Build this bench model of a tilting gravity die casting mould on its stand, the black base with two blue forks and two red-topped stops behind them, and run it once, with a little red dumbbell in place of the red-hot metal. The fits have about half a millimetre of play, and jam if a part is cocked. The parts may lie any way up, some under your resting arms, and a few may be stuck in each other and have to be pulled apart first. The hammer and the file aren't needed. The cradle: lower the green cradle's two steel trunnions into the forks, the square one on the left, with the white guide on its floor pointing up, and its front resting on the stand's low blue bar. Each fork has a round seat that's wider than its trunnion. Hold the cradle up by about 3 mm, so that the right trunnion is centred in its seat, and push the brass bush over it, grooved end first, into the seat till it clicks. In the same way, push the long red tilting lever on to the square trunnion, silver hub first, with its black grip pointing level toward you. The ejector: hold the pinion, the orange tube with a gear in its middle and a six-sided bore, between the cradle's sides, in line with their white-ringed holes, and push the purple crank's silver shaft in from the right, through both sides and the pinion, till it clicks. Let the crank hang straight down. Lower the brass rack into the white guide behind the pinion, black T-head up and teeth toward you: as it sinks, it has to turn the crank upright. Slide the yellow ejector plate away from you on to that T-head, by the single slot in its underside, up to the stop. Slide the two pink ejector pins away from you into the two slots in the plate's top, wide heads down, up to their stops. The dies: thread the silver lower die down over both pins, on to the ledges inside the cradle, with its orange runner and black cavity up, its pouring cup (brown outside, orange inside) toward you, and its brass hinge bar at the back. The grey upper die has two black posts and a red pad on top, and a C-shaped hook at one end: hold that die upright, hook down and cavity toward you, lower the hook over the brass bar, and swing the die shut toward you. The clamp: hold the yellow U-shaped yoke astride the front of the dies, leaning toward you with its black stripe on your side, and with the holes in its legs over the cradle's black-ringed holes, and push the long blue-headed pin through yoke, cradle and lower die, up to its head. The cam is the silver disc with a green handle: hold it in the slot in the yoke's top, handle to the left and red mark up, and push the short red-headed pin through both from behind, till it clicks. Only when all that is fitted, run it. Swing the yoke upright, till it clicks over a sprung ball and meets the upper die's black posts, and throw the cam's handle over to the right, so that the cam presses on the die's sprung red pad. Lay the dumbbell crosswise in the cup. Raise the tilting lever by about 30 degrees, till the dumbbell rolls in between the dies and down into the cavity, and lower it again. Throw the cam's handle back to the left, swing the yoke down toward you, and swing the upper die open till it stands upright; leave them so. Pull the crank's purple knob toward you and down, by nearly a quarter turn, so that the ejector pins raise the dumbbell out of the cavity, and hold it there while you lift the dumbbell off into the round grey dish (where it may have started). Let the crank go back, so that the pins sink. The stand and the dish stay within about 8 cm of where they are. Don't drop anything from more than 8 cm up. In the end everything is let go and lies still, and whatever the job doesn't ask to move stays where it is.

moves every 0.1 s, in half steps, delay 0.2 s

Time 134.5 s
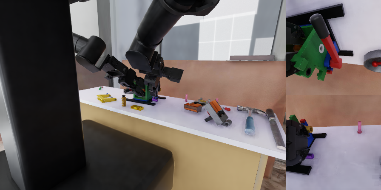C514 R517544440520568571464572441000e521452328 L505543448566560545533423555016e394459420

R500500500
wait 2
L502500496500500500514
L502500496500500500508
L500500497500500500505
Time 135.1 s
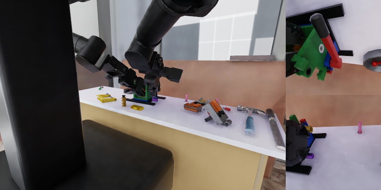C514 R517544441520568571464572441000e521452328 L505543448566560545533423555016e394459420

R510504497 L495502507
R510504497 L495502507
R509502498 L495502507
R509502498 L495502507
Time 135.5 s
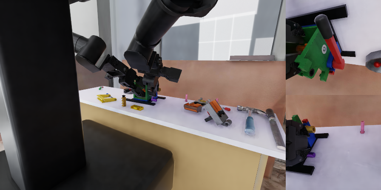C514 R516544441519568571464572441000e521452328 L506543447567560544533423555023e394459420

R506500498 L495502507
R506500498 L495502507
R507502499 L497502505
R507502496 L497500505
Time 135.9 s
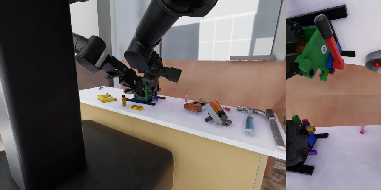C514 R516544441519568571464572441000e520452328 L506543447567560544533423555023e394459420

R507502496 L498500504
R507502496 L498500504
R507502496 L498500504
R507502496 L498500504
R506502498
R506502498
R504502499
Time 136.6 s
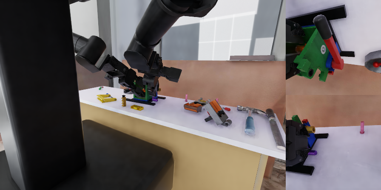C514 R516544441519568571464572441000e520452328 L505543447566560545533423555023e394459420

R504502499
R504502499
R504502499
R504502499
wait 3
L500500500500500500507
L500500500500500500507
L500500500500500500505
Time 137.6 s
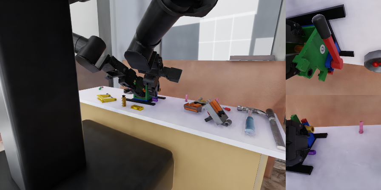C514 R516544441520568571464572441000e521452328 L505543448566560545533423555023e394459420

hold
hold
hold
hold
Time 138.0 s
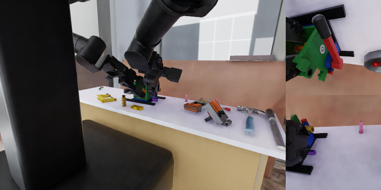C514 R517544441520568571464572441000e521452328 L505543448566560545533423555029e394459420

L498498501
L497496503
L492492496
L487490490
L484488485
L483486483
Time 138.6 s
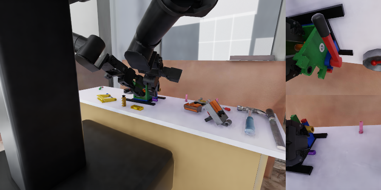C514 R517544441520568571464572441000e521452328 L504542448566560545533423555029e392458420

R508484475499498498500 L480482480
R517468452500494497500 L478480480
R517464443500494497500 L478480477
R497472466500486494500 L469466485
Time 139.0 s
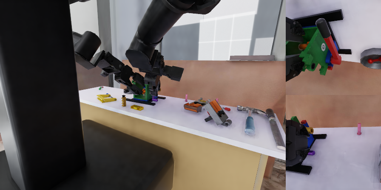C514 R518542438520568571465572440000e523450326 L500538446566560545533423554029e388457419

R481478484499478490500 L457454492
R478484490498478491500 L455452496
R479486494498478491500 L453460506
R480486498499476490500 L447466518
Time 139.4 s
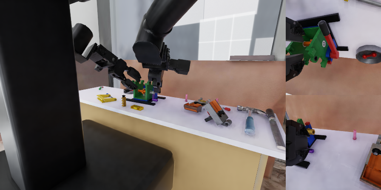C514 R519537431516567572477574437000e529444319 L493531444566560545533423554029e379454420

R480488498499476490500 L445472531
R482490497499476490500 L443480532
R479492497499476490500 L442488534
R480492496498476491500 L439492533
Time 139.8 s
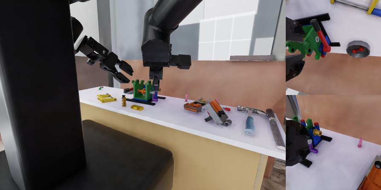C514 R516534430509567574494575434000e535441319 L483524449566560545533423554029e368448424

R479492497498476491500 L442504534
R483490499498476488500e512490498 L442516534e464466513
R480492498499478490500e509492498 L442520534e468468509
R482492494500474487500 L462514520
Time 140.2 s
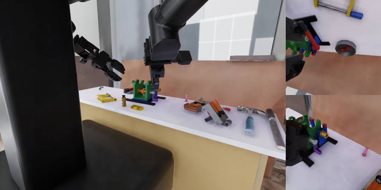C514 R513533430501567574512574433000e540438320 L471523456567560545533423555029e359440430

R478492493497468484500 L488506505
R476490497497466484500
R475490498500466484500
R476490497500466484500
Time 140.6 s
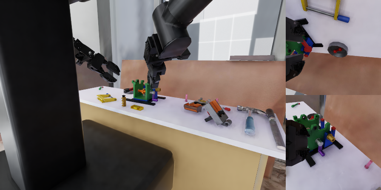C514 R509531429493568573533570437000e544436320 L465525459566560545533423554029e356437431

R476492494497466484500
R476492497497464484500
R476492497498464486500
R478492495500466484500
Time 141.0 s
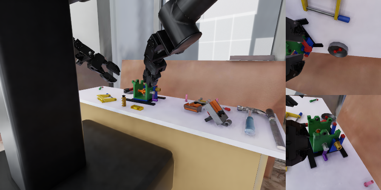C514 R505530428484571569556564448000e550433323 L465525459566560545533423555029e356437431

R478492495499466483500
R475492495499466483500
R477492498500466484500
R476494497498466486500
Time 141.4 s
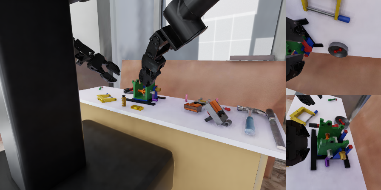C514 R501529426476574563575555464000e554431326 L465525459566560545533423555029e356437431

R479494497499466483500
R479494497499466483500
R475494498500466484500
R473494499500464484500
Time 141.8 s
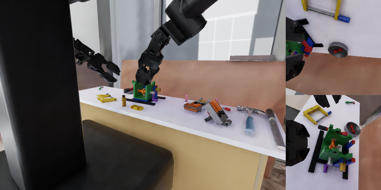C514 R497528425471578555588544484000e557431331 L465525459566560545533423555029e356437431

R473494496497464484500
R476494499500466484500e498516528
R474494501500466484500e496518529
R475496498500466484500
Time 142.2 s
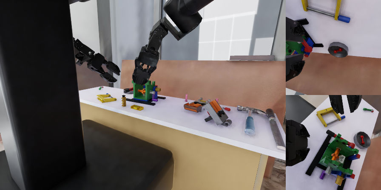C514 R493528423468583545594533507000e559432337 L465525459566560545533423555029e356437431

R477494501500464484500
R473498496498464486500
R474498501500466484500
R473500496499466483500
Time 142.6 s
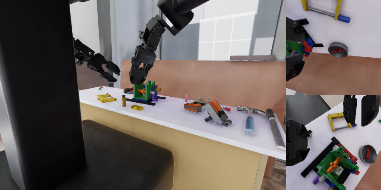C514 R489528422468588536593522530000e558436344 L465525459566560545533423555029e356437431

R473498496500464484500
R476500497500464484500
R478502495499464483500
R476504497498468486500
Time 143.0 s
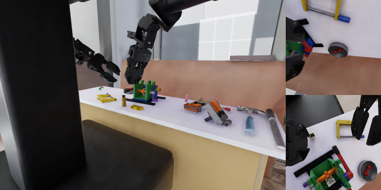C514 R485528422471592527584511552000e557439355 L465525459566560545533423555029e356437431

R480504496498472488500
R485506495499478490500
R490502498500488494500
R490502495499488496500
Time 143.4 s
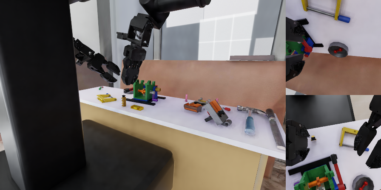C514 R482529421475595521572504569000e554441366 L465525459566560545533423555029e356437431

R489504496499482493500
R485504497499480490500
R489504496498482491500
R493502498499490496500e500492531
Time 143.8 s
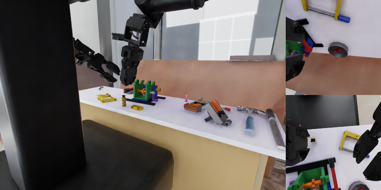C514 R480530420478596518565500576000e553442371 L465525459566560545533423555029e356437431

Re506492516
hold
R496500501
R496500501
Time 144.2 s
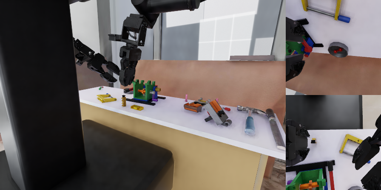C514 R480530420480597516560499580000e552441376 L465525459566560545533423555029e356437431

R496500501
hold
hold
hold
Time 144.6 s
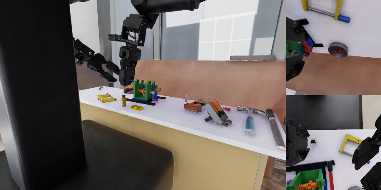C514 R479530420480597516560499580000e552441376 L465525459566560545533423555029e356437431

hold
R498506501501500502527
R498512501501500502527
R500514494498500501522
R502514496497500500509
R502514499e503492513
R499514498e504492515
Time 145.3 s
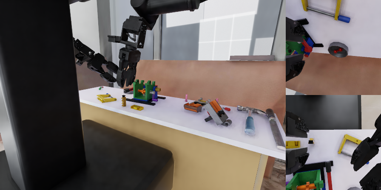C514 R478532420479596516560499580025e552441377 L465525459566560545533423555029e356437431

R500514500
R499514498
R497514500
R499514498500500503500
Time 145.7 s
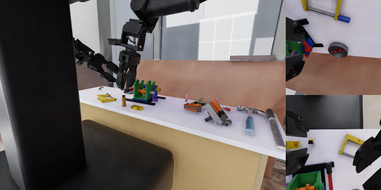C514 R478535421479596516560499580026e552440379 L465525459566560545533423555029e356437431

R497510497
R502510496
R502512499
R499514498
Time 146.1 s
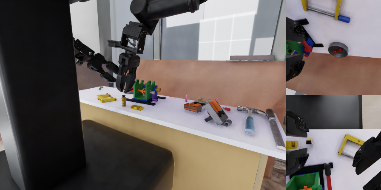C514 R478537421478596517560500580026e552441379 L465525459566560545533423555029e356437431

R496514498
R496514498
R495514497
R495514497
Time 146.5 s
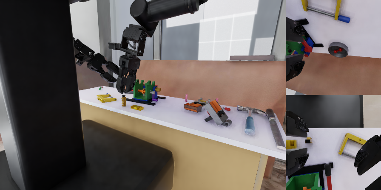C514 R478540422478596517560499580026e551441379 L465525459566560545533423555029e356437431

R495514497
R495514497
R495514497
R496510495
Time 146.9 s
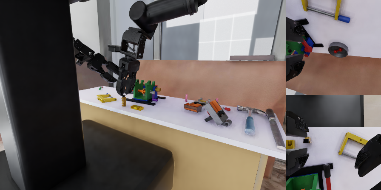C514 R477542422478596517560499580026e550442380 L465525459566560545533423555029e356437431

R496504495
R496502495
R496502495
R498502494
